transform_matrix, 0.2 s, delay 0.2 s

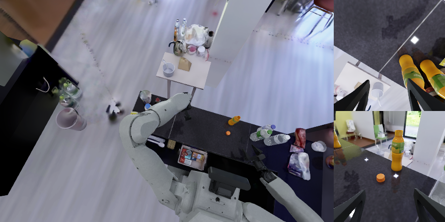R 400 -252 116, 75 64 -18, 65 -76 0, 72. L 512 277 188, 0 0 -100, -59 80 0, 55. Camera 117 264 1340, 29 9 -95, 30 -95 0
right matrix: 0.131 0.646 0.752 0.400 0.116 -0.763 0.635 -0.252 0.985 0.004 -0.175 0.116; gripper: 0.072
left matrix: -0.804 -0.595 0.002 0.512 -0.595 0.804 -0.001 0.277 -0.001 -0.001 -1.000 0.188; gripper: 0.055

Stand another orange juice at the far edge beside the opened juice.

right matrix: 0.131 0.646 0.752 0.401 0.117 -0.764 0.635 -0.252 0.985 0.005 -0.175 0.116
left matrix: -0.785 -0.620 0.009 0.516 -0.620 0.785 -0.004 0.322 -0.005 -0.009 -1.000 0.202; gripper: 0.056
